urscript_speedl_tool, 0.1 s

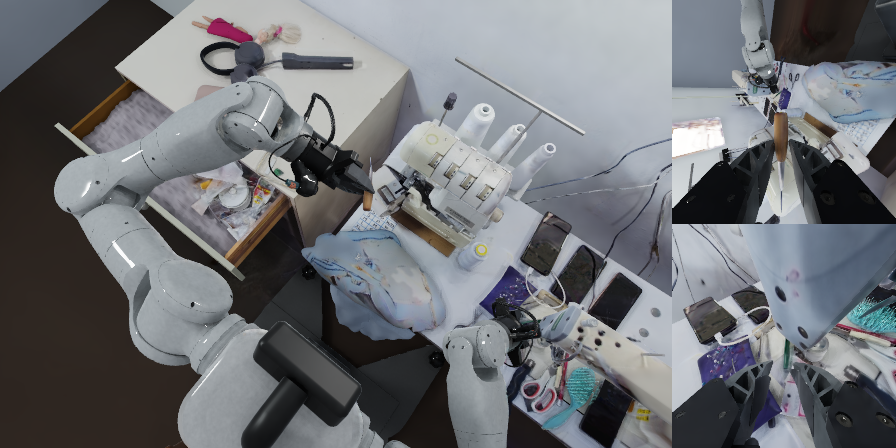R 443 995 68, 72 66 22, 18 13 -98, 26. L 59 730 303, 75 58 -30, -56 81 17, 16. Camera 1044, 0 95 31, 100 0 0

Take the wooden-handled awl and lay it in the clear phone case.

speedl(in_tool([0.000, 0.000, 0.000, 0.00, 0.00, 0.00]), a=5) # right
rq_move(167) # right
speedl(in_tool([-0.065, 0.046, 0.006, -0.04, -0.06, -0.25]), a=5) # left
rq_move(255) # left
